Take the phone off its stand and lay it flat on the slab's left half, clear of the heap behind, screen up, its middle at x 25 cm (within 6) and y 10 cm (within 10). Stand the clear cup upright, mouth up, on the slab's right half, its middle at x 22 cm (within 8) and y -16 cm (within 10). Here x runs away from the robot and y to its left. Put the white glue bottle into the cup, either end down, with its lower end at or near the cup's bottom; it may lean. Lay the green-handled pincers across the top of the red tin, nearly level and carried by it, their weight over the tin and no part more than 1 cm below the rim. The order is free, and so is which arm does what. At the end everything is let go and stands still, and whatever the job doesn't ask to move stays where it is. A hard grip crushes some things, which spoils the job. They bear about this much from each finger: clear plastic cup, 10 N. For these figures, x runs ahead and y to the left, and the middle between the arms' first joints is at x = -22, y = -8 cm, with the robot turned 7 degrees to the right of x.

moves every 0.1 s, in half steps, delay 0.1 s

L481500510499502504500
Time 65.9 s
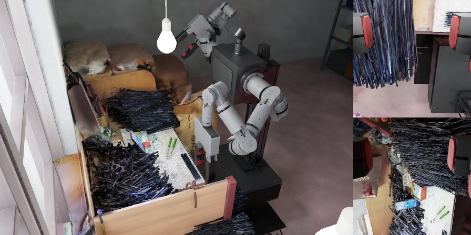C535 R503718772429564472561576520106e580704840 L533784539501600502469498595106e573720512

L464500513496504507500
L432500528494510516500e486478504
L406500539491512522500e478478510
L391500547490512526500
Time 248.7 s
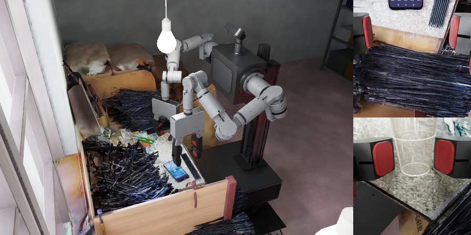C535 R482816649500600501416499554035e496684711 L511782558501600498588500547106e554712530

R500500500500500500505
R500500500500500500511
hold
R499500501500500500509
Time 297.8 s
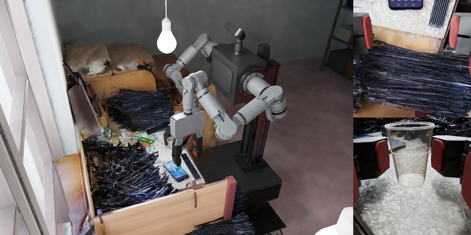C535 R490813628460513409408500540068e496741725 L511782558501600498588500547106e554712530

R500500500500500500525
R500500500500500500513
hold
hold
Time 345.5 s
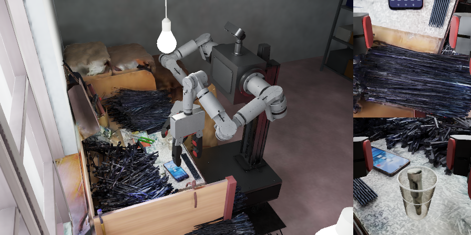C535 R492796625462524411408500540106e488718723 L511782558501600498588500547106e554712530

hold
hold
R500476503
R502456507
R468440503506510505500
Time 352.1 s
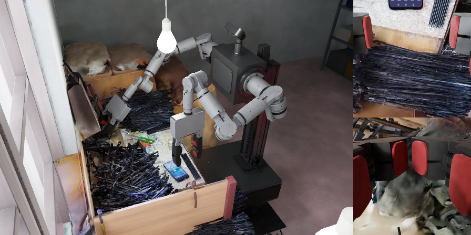C535 R370810647439569462447500585006e478703736 L511782558501600498588500547106e554712530

R500504500500500500506
R500504500500500500505
R500506500
R500504500
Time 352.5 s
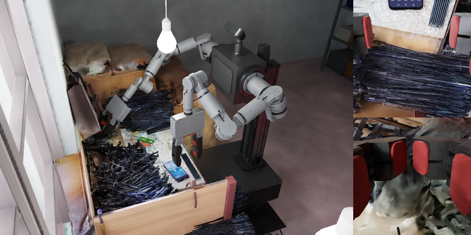C535 R370811647439569462447500585009e478703736 L511782558501600498588500547106e554712530

R500504500
R500504500
R501504499
R500506500
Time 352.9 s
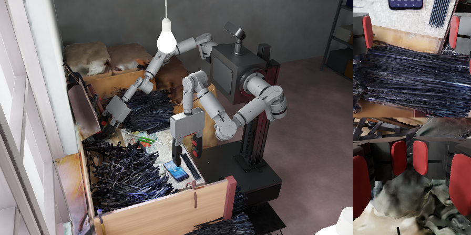C535 R370812646439569462447500585011e478704736 L511782558501600498588500547106e554712530

R500506500500500500506
R500506500
R500506500
R500504500
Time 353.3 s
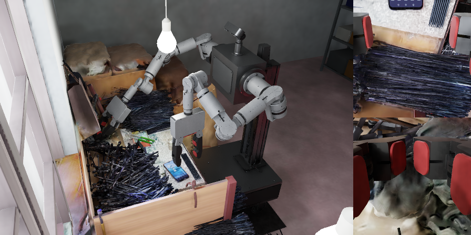C535 R370813646439569461447500585010e478705735 L511782558501600498588500547106e554712530

R501504501
R500500500
R500500500
hold
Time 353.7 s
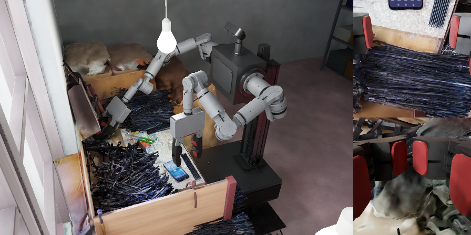C535 R369813646439569461447500584010e478705735 L511782558501600498588500547106e554712530

hold
hold
hold
hold
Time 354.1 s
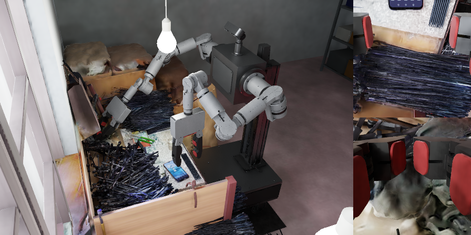C535 R369813646438569461446499584012e478705735 L511782558501600498588500547106e554712530

hold
R500500500500500500506
R500500500500500500506
R500500500500500500506
R500500500500500500506
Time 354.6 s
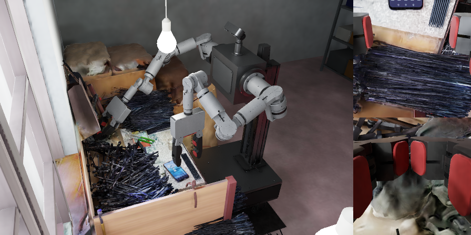C535 R369813646438569461446499584004e478705735 L511782558501600498588500547106e554712530

R500500500500500500506
R500500500500500500506
R500500500500500500506
R500500500500500500505
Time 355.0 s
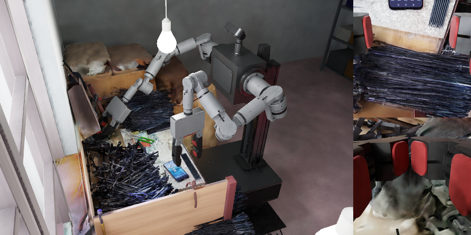C535 R369813646438569461446499584003e478705735 L511782558501600498588500547106e554712530

R500500500500500500506
R500500500500500500506
R500500500500500500505
hold
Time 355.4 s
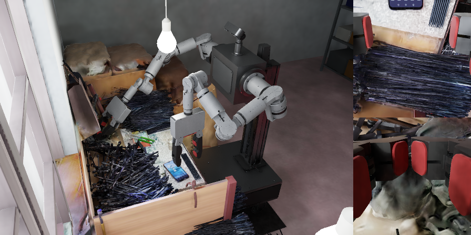C535 R369813646438569461446499584007e478705735 L511782558501600498588500547106e554712530

hold
hold
hold
hold
hold
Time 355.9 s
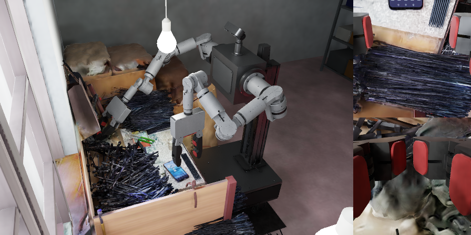C535 R369813646438569461446499584010e478705735 L511782558501600498588500547106e554712530

R501500499500500500506
R500500500500500500506
R500500500500500500506
R500500500500500500506
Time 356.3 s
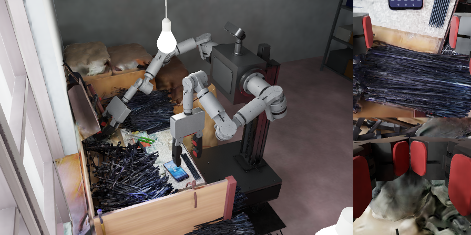C535 R369813646438569462447499584006e478705735 L511782558501600498588500547106e554712530

R500500500500500500506
R500500500500500500506
R500500500500500500505
R500500500500500500506
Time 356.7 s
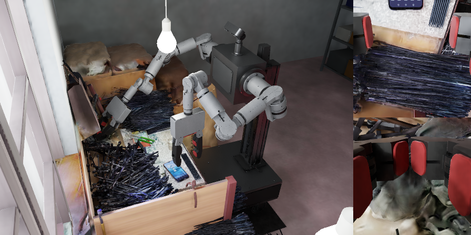C535 R369813646438569462447499584004e478705735 L511782558501600498588500547106e554712530

R500500500500500500505
hold
hold
hold
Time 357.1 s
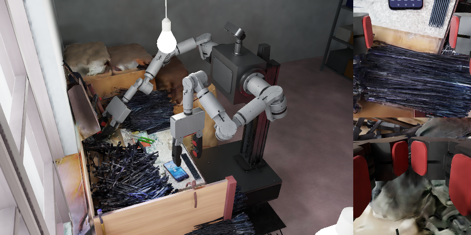C535 R369813646438569462447499584005e478705735 L511782558501600498588500547106e554712530

hold
hold
hold
hold
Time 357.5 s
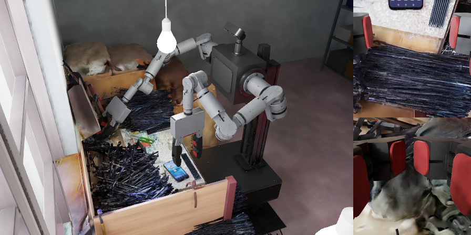C535 R369813646438569462447499584011e478705735 L511782558501600498588500547106e554712530

hold
hold
hold
hold
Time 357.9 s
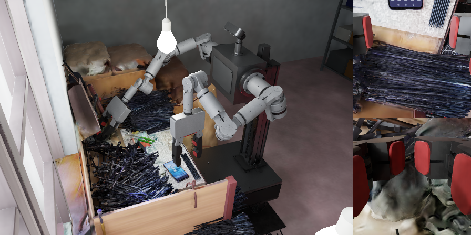C535 R369813646438569462447499584013e478705735 L511782558501600498588500547106e554712530

hold
R500500500500500500506
R500500500500500500506
R501500499500500500506
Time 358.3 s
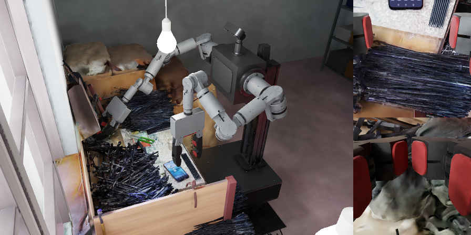C535 R369813646438569462447499584008e478705735 L511782558501600498588500547106e554712530

R500500500500500500506
R500502500500500500506
R500500500500500500506
hold
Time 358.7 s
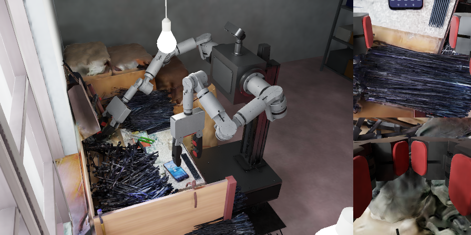C535 R369813646438569462447499585006e478705735 L511782558501600498588500547106e554712530

R504500501
R509500502
R507500501
R504498501
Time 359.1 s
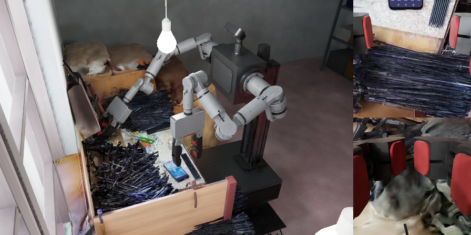C535 R371813645439569461446500584011e478704735 L511782558501600498588500547106e554712530

R506500503
R506500503
R504500501
R504500501
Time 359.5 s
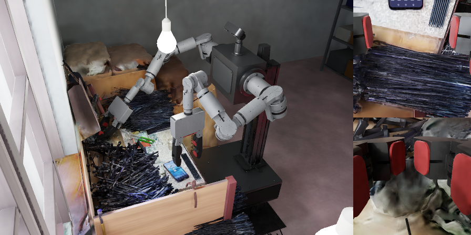C535 R373813646439569461446500584012e478703736 L511782558501600498588500547106e554712530

R506500503
R506500503500500500506
R504500501500500500506
R504500501500500500506
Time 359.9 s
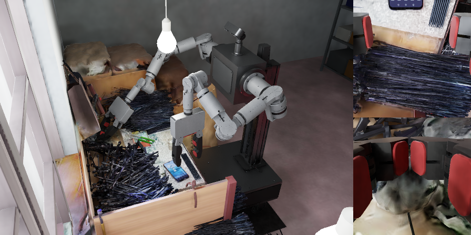C535 R374814646439569461446500584005e478703737 L511782558501600498588500547106e554712530

R501500501500500500506
R501500501500500500505
R504500501500500500506
R504500501500500500506
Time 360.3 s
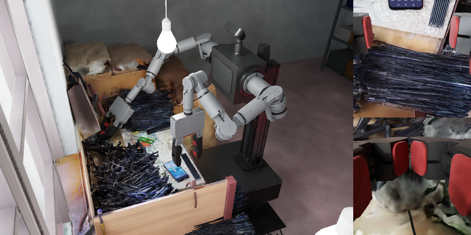C535 R375814646439569461446500584003e477702738 L511782558501600498588500547106e554712530

R504500501500500500506
R504500501
hold
hold
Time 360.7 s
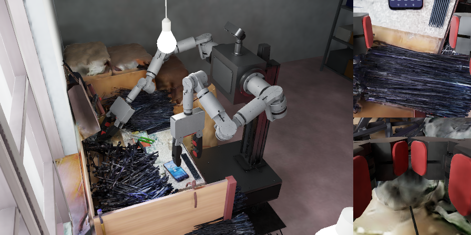C535 R376814646439569461446500584006e477702739 L511782558501600498588500547106e554712530

hold
hold
hold
R500500500500500500506
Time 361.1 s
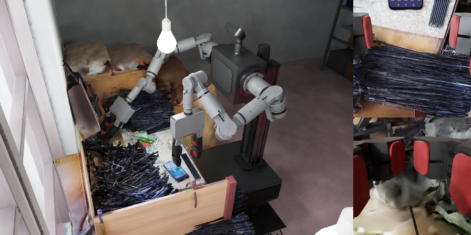C535 R376814646439569461446500584010e477702739 L511782558501600498588500547106e554712530

R500500500500500500506
R500500500500500500506
R500500500500500500506
R500500500500500500506
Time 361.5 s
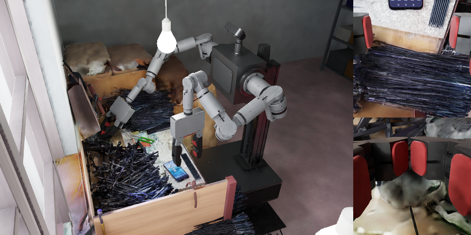C535 R376814646439569461446500584004e477702739 L511782558501600498588500547106e554712530

R500500500500500500505
hold
hold
hold
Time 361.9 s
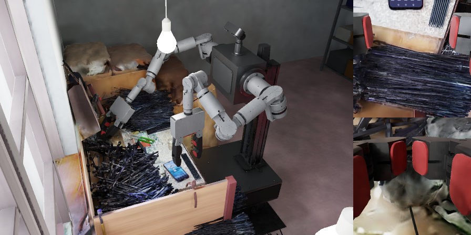C535 R376814646439569461446500584009e477702739 L511782558501600498588500547106e554712530

hold
hold
hold
hold
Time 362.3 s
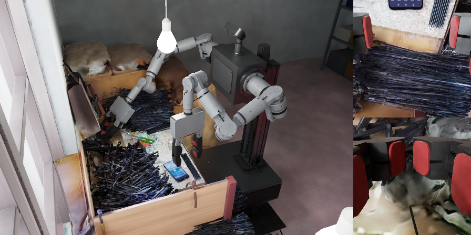C535 R376814646439569461446500584008e477702739 L511782558501600498588500547106e554712530

hold
hold
hold
hold
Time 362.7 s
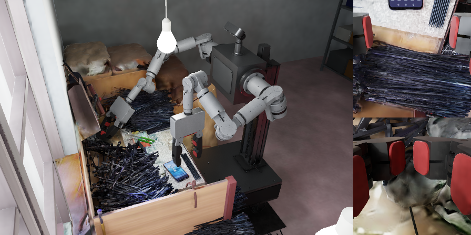C535 R375813646439569461446500584010e477702739 L511782558501600498588500547106e554712530

hold
hold
R500500500500500500506
R500500500500500500506
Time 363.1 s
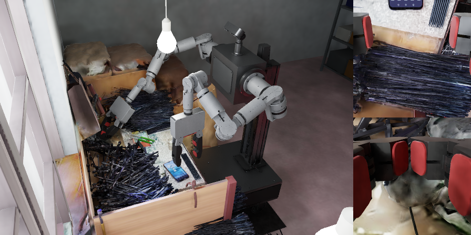C535 R375813646439569461446500584005e477702739 L511782558501600498588500547106e554712530

R500500500500500500506
R500500500500500500506
R500500500500500500505
R500500500500500500505
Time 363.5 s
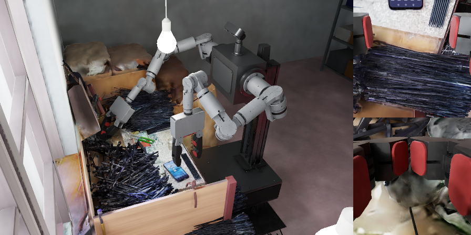C535 R375813646439569461446500584003e477702739 L511782558501600498588500547106e554712530

R500500500500500500506
hold
hold
hold
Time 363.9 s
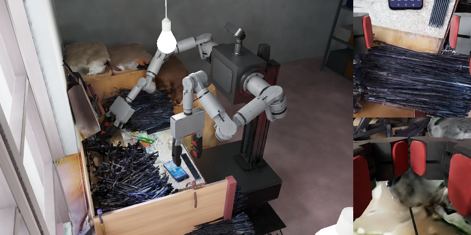C535 R375813646439569461446500584005e477702739 L511782558501600498588500547106e554712530

hold
hold
hold
hold
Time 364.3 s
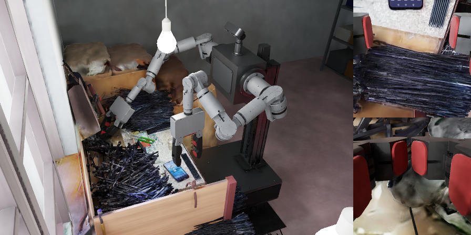C535 R375813646439569461446500584009e477702739 L511782558501600498588500547106e554712530

hold
hold
hold
hold
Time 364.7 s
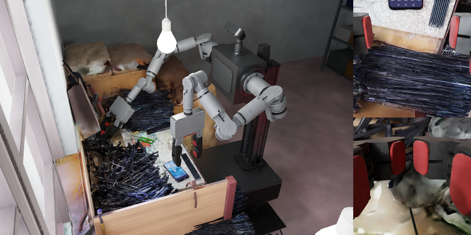C535 R375813646439569461446500584012e477702739 L511782558501600498588500547106e554712530

R501500499500500500506
R500500500500500500506
R500500500500500500506
R500500500500500500506
